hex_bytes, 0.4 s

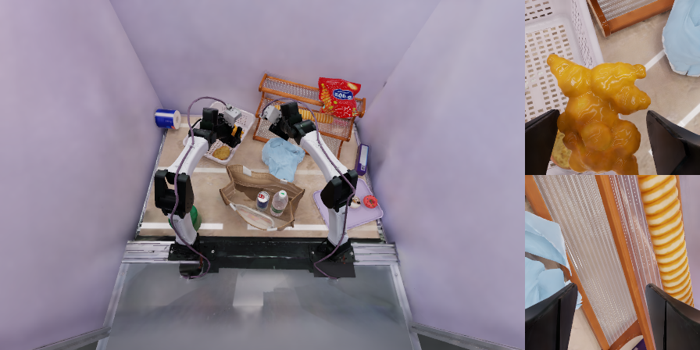R 151 747 640, -14 65 74, 47 -62 63, 60. L -100 789 607, 53 58 62, 76 0 -65, 75. Camera 967, 4 89 45, 100 -5 0

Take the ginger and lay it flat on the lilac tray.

8047C778995385F9D54C78FD97479E6698B496893F
